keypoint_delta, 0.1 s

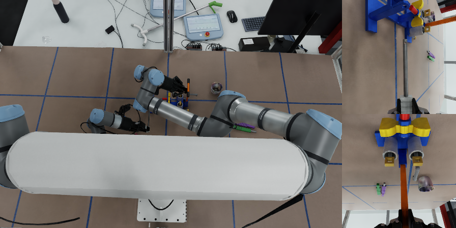R 104 1310 714, 82 56 -3, 4 -1 100, 14. L -123 1397 505, 81 58 -3, 58 -82 -2, 22. Camera 1505, 1 92 40, 100 -1 0

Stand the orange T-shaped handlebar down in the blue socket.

R500511500501500513499501486 L500500500488517500513482500
